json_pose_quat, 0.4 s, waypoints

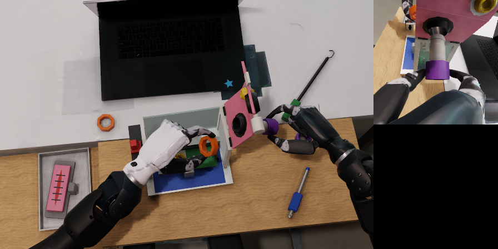R 491 -181 152, 7 91 -42, 98 2 22, 33, tips 10 90 163, 11 146 178, -5 100 117, -19 108 113, -38 117 111. L 445 -43 172, 4 -90 -44, 65 -31 69, 40, tips 10 98 159, 11 161 162, 26 112 111, 34 109 111, 57 108 108. Camera 117 6 1117, 37 -1 -93, -3 -100 0
{"right": {"position": [0.491, -0.181, 0.152], "rotation": [0.316, -0.545, -0.641, -0.439], "gripper": 0.033, "thumb": [0.010, 0.090, 0.163], "index": [0.011, 0.146, 0.178], "middle": [-0.005, 0.100, 0.117], "ring": [-0.019, 0.108, 0.113], "little": [-0.038, 0.117, 0.111]}, "left": {"position": [0.445, -0.043, 0.172], "rotation": [0.504, 0.790, 0.305, -0.170], "gripper": 0.040, "thumb": [0.010, 0.098, 0.159], "index": [0.011, 0.161, 0.162], "middle": [0.026, 0.112, 0.111], "ring": [0.034, 0.109, 0.111], "little": [0.057, 0.108, 0.108]}}

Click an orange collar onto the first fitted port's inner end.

{"right": {"rotation": [0.315, -0.546, -0.640, -0.439], "gripper": 0.000, "index": [0.011, 0.145, 0.178]}, "left": {"position": [0.467, -0.058, 0.194], "rotation": [0.534, 0.709, 0.358, -0.288], "gripper": 0.000}}
